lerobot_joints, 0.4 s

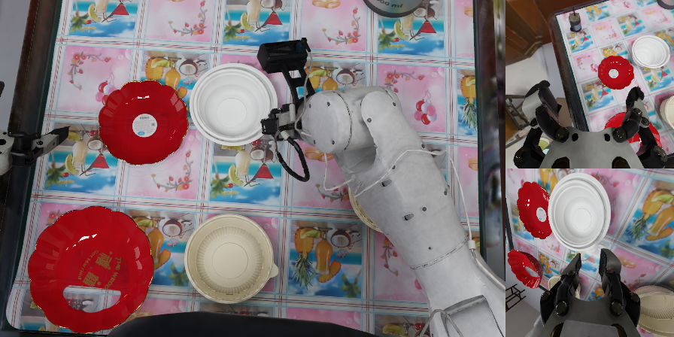R joints -42 -75 48 -79 -40 19 74, 503 -26 101, 26 41 -88, 33 -89 -31, 33. L joints 88 -74 -111 -119 57 -25 -65, 456 338 210, 78 -23 -58, -29 -96 -2, 120. Camera 186 -11 1020, 25 2 -97, 7 -100 0
{"right_j1.pos": -42.2, "right_j2.pos": -74.6, "right_j3.pos": 47.8, "right_j4.pos": -79.3, "right_j5.pos": -39.9, "right_j6.pos": 19.5, "right_j7.pos": 74.3, "right_grip.pos": 27, "left_j1.pos": 88.0, "left_j2.pos": -74.1, "left_j3.pos": -110.7, "left_j4.pos": -118.6, "left_j5.pos": 56.7, "left_j6.pos": -25.0, "left_j7.pos": -65.3, "left_grip.pos": 100}

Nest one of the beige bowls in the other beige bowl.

{"right_j1.pos": -45.2, "right_j2.pos": -66.7, "right_j3.pos": 42.5, "right_j4.pos": -91.2, "right_j5.pos": -34.5, "right_j6.pos": 17.5, "right_j7.pos": 75.3, "right_grip.pos": 28, "left_j1.pos": 88.0, "left_j2.pos": -74.1, "left_j3.pos": -110.7, "left_j4.pos": -118.6, "left_j5.pos": 56.7, "left_j6.pos": -25.0, "left_j7.pos": -65.3, "left_grip.pos": 100}
